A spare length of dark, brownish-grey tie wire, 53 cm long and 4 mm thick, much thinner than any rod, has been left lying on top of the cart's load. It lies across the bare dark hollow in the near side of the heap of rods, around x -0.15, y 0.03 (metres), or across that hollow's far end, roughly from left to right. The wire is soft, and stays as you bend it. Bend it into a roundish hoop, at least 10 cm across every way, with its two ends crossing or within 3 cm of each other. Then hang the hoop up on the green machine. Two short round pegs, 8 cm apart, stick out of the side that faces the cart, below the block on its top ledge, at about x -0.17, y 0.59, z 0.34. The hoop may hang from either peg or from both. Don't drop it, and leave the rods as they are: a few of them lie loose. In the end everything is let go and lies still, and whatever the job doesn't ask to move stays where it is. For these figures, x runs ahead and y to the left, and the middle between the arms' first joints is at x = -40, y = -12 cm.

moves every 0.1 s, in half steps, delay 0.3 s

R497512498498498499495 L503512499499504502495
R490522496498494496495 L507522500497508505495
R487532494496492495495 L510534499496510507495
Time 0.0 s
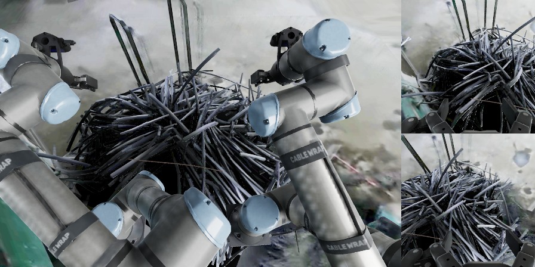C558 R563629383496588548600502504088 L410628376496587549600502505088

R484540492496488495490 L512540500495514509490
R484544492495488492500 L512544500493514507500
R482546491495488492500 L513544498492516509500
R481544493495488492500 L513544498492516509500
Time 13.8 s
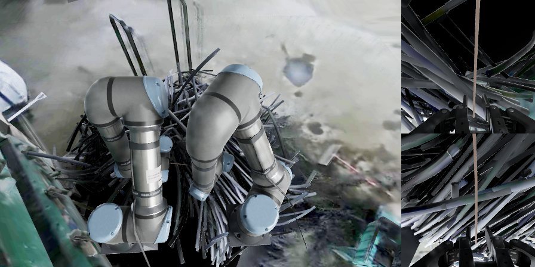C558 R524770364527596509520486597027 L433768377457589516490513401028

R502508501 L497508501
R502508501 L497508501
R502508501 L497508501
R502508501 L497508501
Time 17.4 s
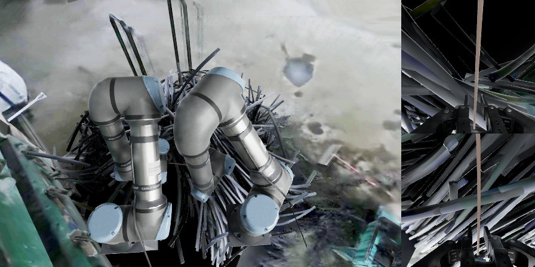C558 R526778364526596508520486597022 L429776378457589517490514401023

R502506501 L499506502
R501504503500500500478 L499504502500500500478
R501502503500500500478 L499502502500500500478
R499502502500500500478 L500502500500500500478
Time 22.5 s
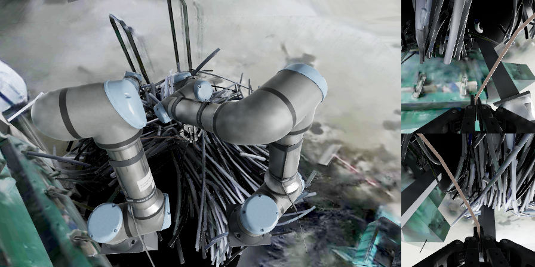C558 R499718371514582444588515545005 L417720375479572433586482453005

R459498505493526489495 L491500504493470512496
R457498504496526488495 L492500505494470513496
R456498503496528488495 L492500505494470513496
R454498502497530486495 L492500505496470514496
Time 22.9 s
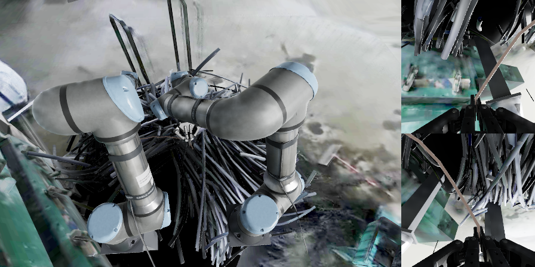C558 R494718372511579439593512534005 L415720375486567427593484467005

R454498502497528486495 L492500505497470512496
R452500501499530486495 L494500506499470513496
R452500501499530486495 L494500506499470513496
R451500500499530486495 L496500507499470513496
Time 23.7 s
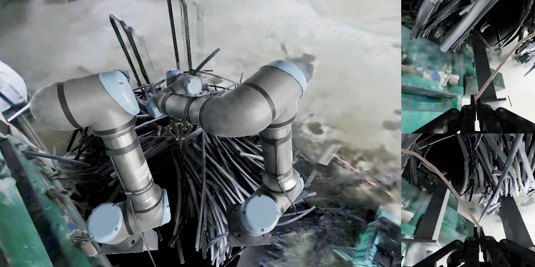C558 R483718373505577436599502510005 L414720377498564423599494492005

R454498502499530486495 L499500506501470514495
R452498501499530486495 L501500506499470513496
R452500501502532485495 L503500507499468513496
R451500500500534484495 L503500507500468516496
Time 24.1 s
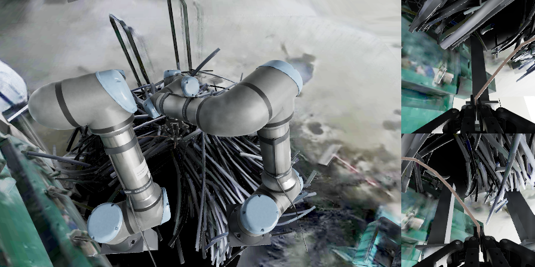C558 R477718373501577436600496497005 L413721377504564423600500505005

R460500501501530487495 L504500505499472513496
R457500502501530487495 L506500506501470514496
R457500502499532486495 L509500505500468516496
R454500502500534484495 L509500505500466516496
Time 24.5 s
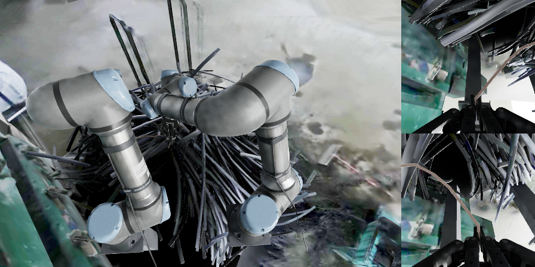C558 R473718373498577436599491486005 L414721378509564424599505516005

R464500501501528487495 L507500504499472513496
R464500501501530487495 L510498504499470513496
R465500500501530487495 L512498503499470513496
R465500500501530487495 L514498504501470514496
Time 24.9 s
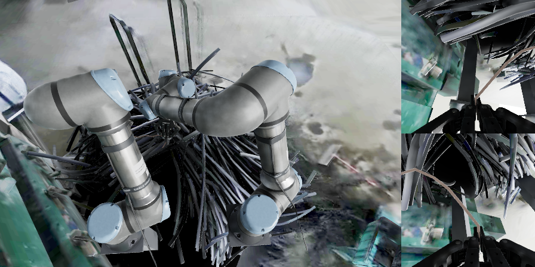C558 R468718374494577437595485473005 L414721378514565425595511528005

R471500498498528487495 L513498501500472512495
R471500498499528486495 L515498502502472513496
R473500498499528486495 L518498502502472513496
R475502499499528486495 L518498502502472513495
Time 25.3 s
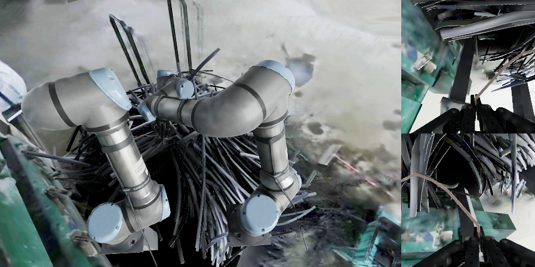C558 R463718374490578438589479460005 L416721379520566427590517541005

R476502497501528487495 L518498502500472512496
R480502497499522490495 L515498502500478512496
R482502498501522491495 L516498500498478511496
R485500498501520491495 L516498500499480509496
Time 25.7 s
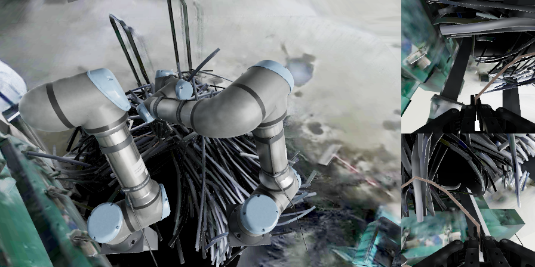C558 R459718374488579440583475450005 L418721379525567430583522551005

R485500498501520491495 L516500500499480509496
R485498498501520491495 L514500499499480509496
R487498499501518491495 L513500501499482509496
R487498499500518493495 L512498500500484507496
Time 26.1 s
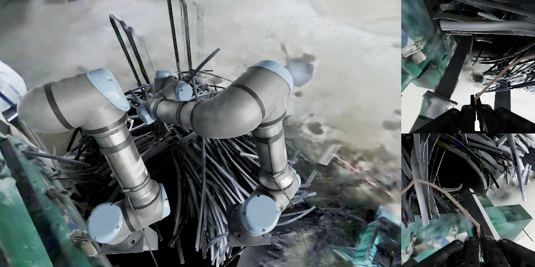C558 R457718374485580441576471442005 L419721379529568432577526558005

R489498498500514493495 L512498500500486507496
R489498498499514494495 L510498499500486507496
R492498498499512494495 L510498499501488506496
R492498498500512496495 L509498501501488506496
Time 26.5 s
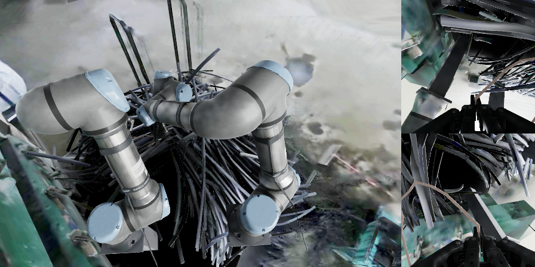C558 R455718374484580443571469436005 L421721379531569434572528564005

R492498498500512496495 L509498501501488506496
R492500498501512494495 L509498501501488506496
R491500499501512494495 L509498501500488507496
R491500499501512494495 L509500501499488506496
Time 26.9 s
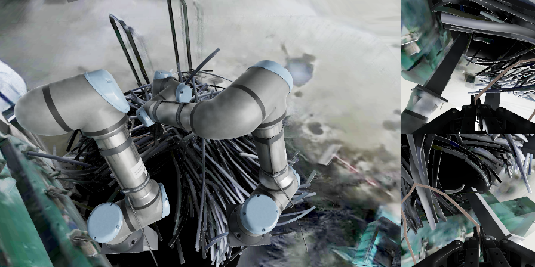C558 R454718374483581443566467433005 L422721379533570436567530567005

R491500499500512496495 L510500499499488506496
R491498499500512496495 L510500499500488504496
R492498498499512494495 L510498499500488504496
R492498498500510496495 L507498500500490504496
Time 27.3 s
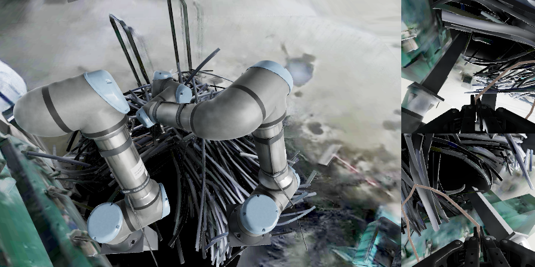C558 R453719374482581445562466429005 L423721379534570438563532571005

R495498497499506497495 L504498500501492503496
R497498498
hold
hold
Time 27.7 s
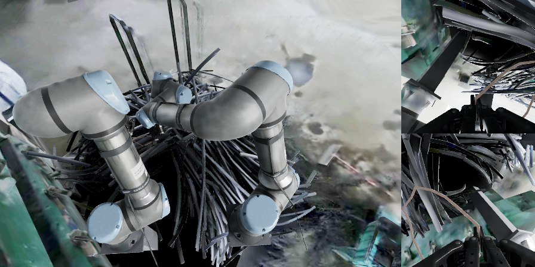C558 R452719374481582446558465427005 L424721379536571439559533573005

hold
hold
hold
hold
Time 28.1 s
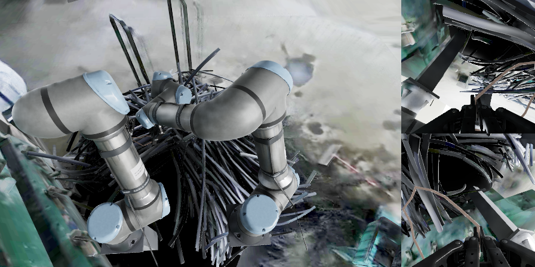C558 R452718374481582446557464426005 L424721379537571440558533575005

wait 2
R500500500500500500519
R500500500500500500519
R500500500500500500519
R500500500500500500519
R500500500500500500510
hold
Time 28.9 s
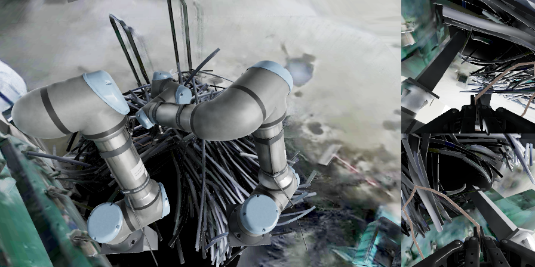C558 R452718374481582446557464426009 L424720379537571440558533575005

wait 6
R503490507
R507480511
R510472518
R511464523
R512460526
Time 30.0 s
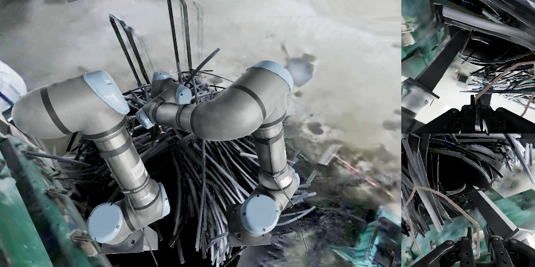C558 R452718374481582445557464426024 L424721379537571440558533575005

R512458526
R514456527
R511464523
R515464518500500500511 L495498497502500504496
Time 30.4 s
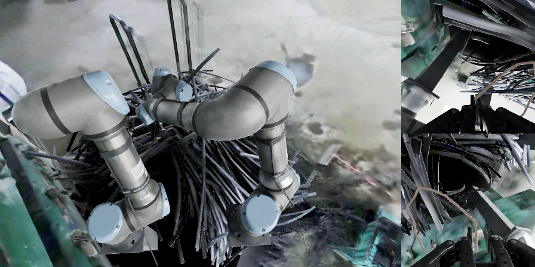C558 R453714376481581445557464426024 L424721379537571440558533575005

R518464513500500500511 L489494495504498509496
R522462511500500500511 L484492492504496512496
R524460510500500500511 L479490492506494513496
R527458510 L477488491507494516496
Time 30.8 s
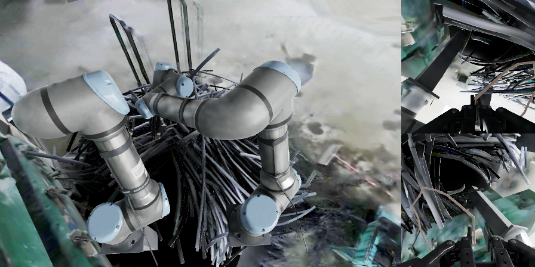C558 R455710378481581445557464426024 L424721379536571440558533575005

R527458510 L476488490507494516496
R528458508 L476488490507494516496
R524464507 L479490492506494513496
R524464507503502499508 L479490492506494513496
